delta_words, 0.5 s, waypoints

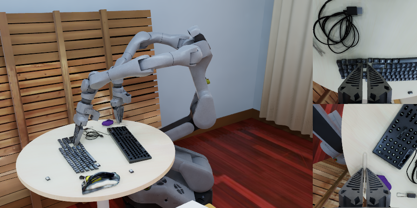R -247 792 1837, 0 100 -1, -55 -1 -83, 9. L -461 790 1527, -29 94 -17, 51 1 -86, 13. Base. Camera 809, 0 34 94, 100 0 0

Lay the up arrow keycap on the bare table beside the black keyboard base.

R up 8 away 3 tipaway 1 close 5 L right 3 up 10 tipaway 0 close 5 B500500500
